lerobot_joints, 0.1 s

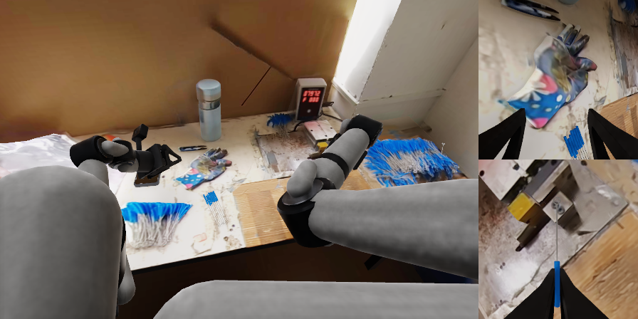R joints -16 -44 48 -96 -45 58 -19, 612 -249 85, 57 -7 -82, -51 -82 -28, 4. L joints -2 18 22 -102 38 76 -22, 563 272 103, 58 -50 -65, 0 -80 60, 54. Torso joints 640. Base. Camera 66 57 629, 70 1 -72, 1 -100 0
{"right_j1.pos": -16.0, "right_j2.pos": -44.3, "right_j3.pos": 48.2, "right_j4.pos": -96.5, "right_j5.pos": -45.2, "right_j6.pos": 58.1, "right_j7.pos": -18.6, "right_grip.pos": 5, "left_j1.pos": -1.8, "left_j2.pos": 18.4, "left_j3.pos": 22.3, "left_j4.pos": -101.7, "left_j5.pos": 37.8, "left_j6.pos": 76.4, "left_j7.pos": -22.0, "left_grip.pos": 60, "t1.pos": 640.0, "forward.pos": 0.0, "left.pos": 0.0, "turn_left.pos": 0.0}

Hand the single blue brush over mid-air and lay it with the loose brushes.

{"right_j1.pos": -9.3, "right_j2.pos": -44.5, "right_j3.pos": 41.4, "right_j4.pos": -103.5, "right_j5.pos": -45.6, "right_j6.pos": 64.3, "right_j7.pos": -27.9, "right_grip.pos": 0, "left_j1.pos": -0.9, "left_j2.pos": 16.6, "left_j3.pos": 21.5, "left_j4.pos": -102.1, "left_j5.pos": 40.5, "left_j6.pos": 75.8, "left_j7.pos": -20.7, "left_grip.pos": 54, "t1.pos": 640.0, "forward.pos": 0.0, "left.pos": 0.0, "turn_left.pos": 0.0}
